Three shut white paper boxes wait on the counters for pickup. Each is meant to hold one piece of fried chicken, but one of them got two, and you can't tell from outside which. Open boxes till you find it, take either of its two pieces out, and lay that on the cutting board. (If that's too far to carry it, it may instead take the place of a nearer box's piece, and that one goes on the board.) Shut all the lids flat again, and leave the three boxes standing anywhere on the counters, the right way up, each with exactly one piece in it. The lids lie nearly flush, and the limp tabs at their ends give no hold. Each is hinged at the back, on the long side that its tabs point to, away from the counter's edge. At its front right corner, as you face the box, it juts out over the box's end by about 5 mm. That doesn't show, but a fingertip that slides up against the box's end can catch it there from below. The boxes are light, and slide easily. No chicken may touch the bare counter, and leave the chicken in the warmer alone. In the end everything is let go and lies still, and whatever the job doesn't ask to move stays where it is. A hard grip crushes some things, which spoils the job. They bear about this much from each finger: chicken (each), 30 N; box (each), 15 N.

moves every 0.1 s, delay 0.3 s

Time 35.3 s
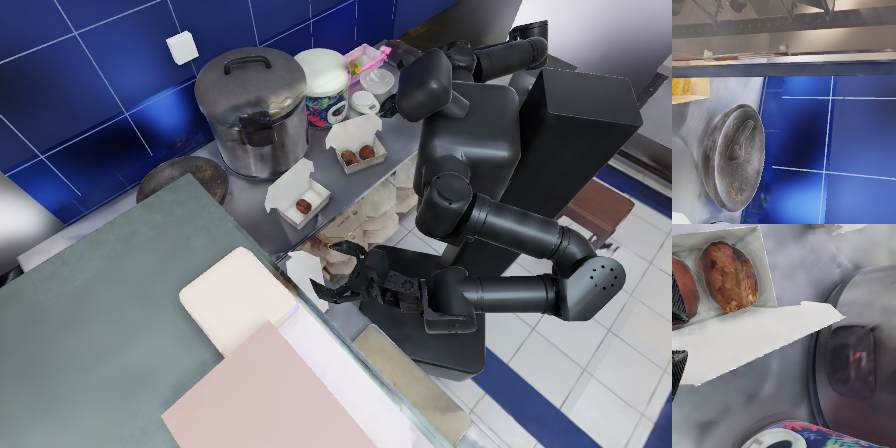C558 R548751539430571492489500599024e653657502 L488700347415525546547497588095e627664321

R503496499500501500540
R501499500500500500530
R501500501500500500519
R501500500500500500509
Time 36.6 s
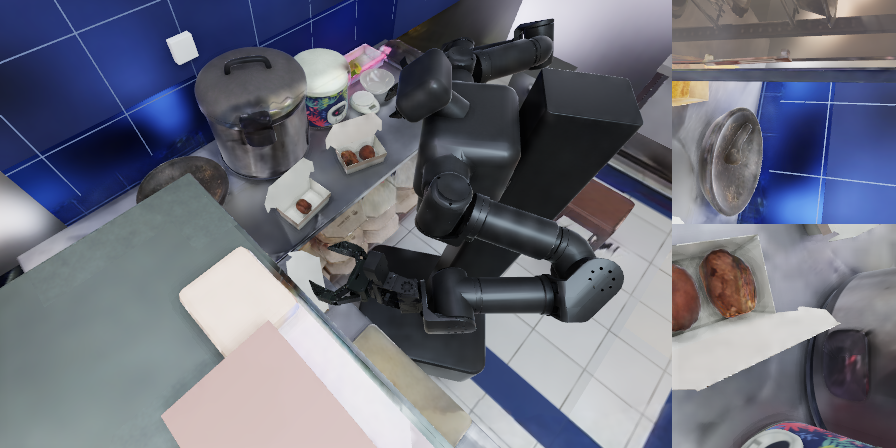C558 R550748537430571492489500599095e655655499 L486702346413524544544494590095e627667321

L475541502518488494500e483550504
L473549514519490492500e477554507
L471555530520493490500e470556508
L469557548520496488500e463557510
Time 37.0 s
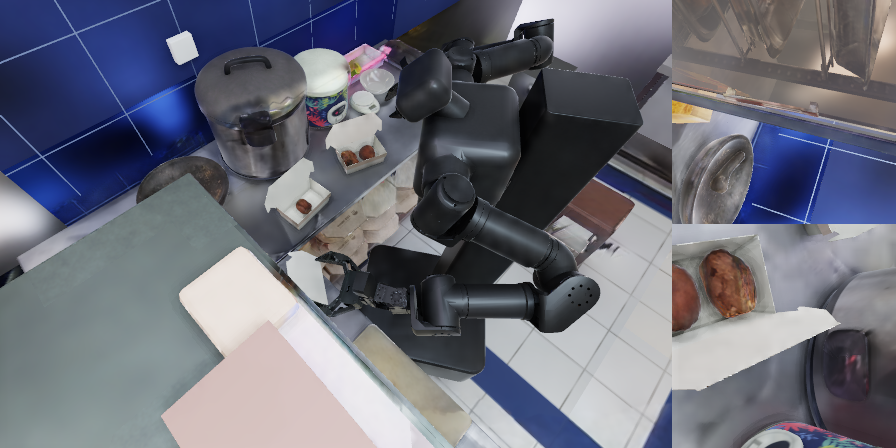C558 R550748537430571492489500599095e655655499 L479713342408522533527475593095e623681322

L470557569518501486500e457556512
L473553588516506485500e450553514
L478546603512510485500e445549516
L486538613507514486500e440543518
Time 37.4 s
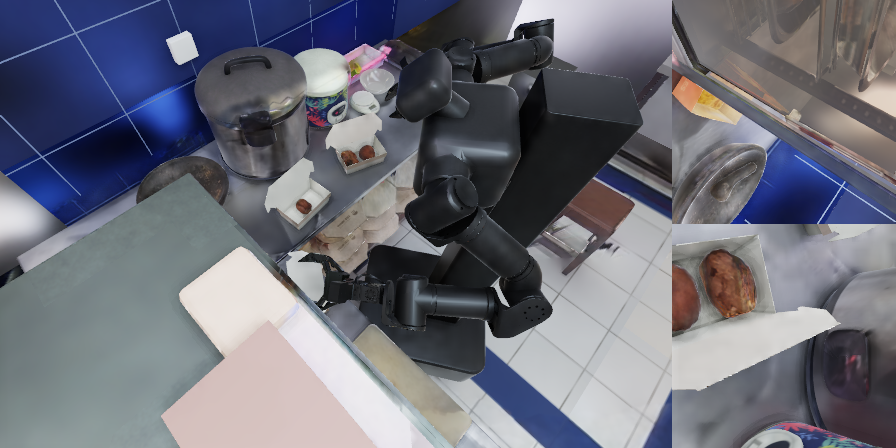C558 R550748537430571492489500599095e655655499 L468737354410530530511449585095e611702326

L495530618503518487500e436536518
L505524615498521489500e434529519
L513520606492523492500e433522519
L518517593488524495500e433515519
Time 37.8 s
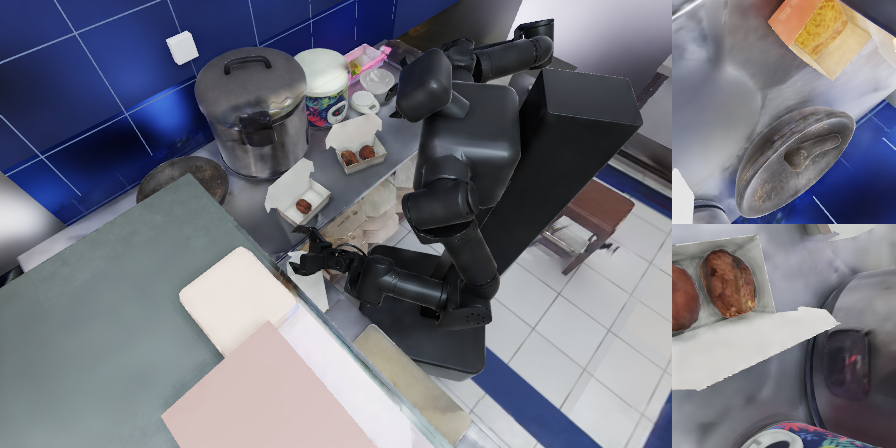C558 R550748537430571492489500599095e655655499 L462757394424545547509436576095e589720332

L521516576484524498500e435508518
L520517557481522501500e438502517
L516517540479520504500e442497515
L510518525478518506500e447494514
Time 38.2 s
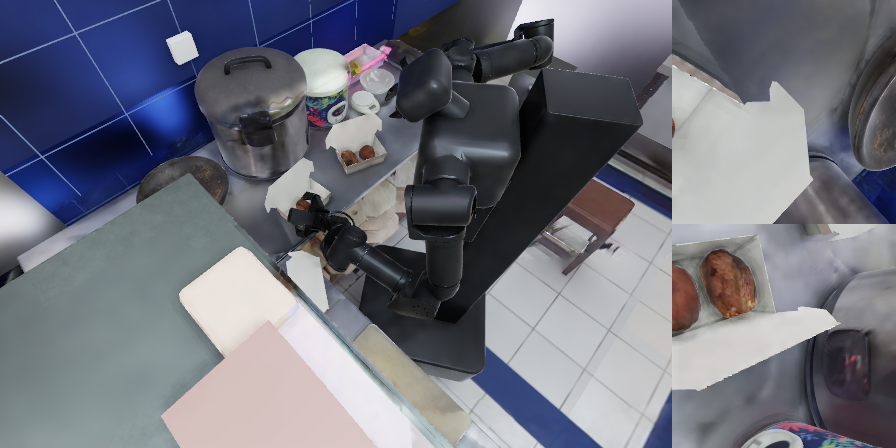C558 R550748537430571492489500599095e655655499 L469768433447561559525445579095e564728339

L504516512478516507500e453491513
L499514502479513508500e459489511
L494510497482511508500e466489508
L493508494485509507500e473490506
